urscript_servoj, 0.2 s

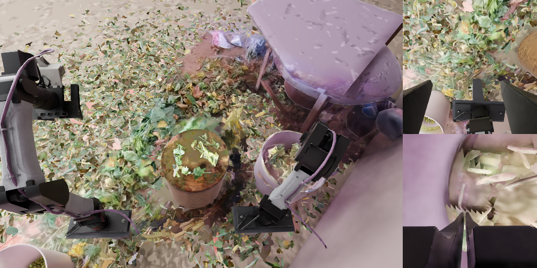R joints -38 107 50 -14 20 108, 275 -562 259, 2 -46 -89, -50 76 -41, 2. L joints 12 85 111 -87 5 9, 274 360 602, 50 2 -87, 2 -100 -1, 87. Camera -162 -48 1218, 50 -3 -86, -3 -100 2
servoj([-0.6656, 1.8649, 0.8770, -0.2498, 0.3559, 1.8851]) # right
rq_move(248) # right
servoj([0.2134, 1.4804, 1.9346, -1.5150, 0.0843, 0.1652]) # left
rq_move(0) # left

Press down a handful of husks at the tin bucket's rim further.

servoj([-0.6325, 1.8232, 0.8892, -0.2384, 0.3154, 1.8876]) # right
rq_move(249) # right
